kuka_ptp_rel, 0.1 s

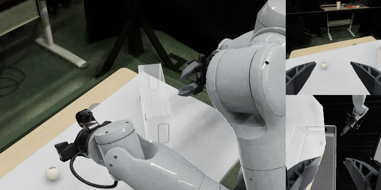R joints -84 -36 45 -86 -76 -44 -47, 320 -88 152, 18 98 -4, 4 3 100, 56. L joints 119 -77 -123 -133 1 48 -47, 358 309 214, 78 -21 -59, -26 -96 -1, 79. Camera -180 710 931, 48 -58 -66, -77 -63 0

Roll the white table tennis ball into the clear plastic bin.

R: PTP_REL {A1 0.57, A2 -0.85, A3 -0.07, A4 0.05, A5 0.42, A6 -0.12, A7 1.17}
R: GRIP(54.8)
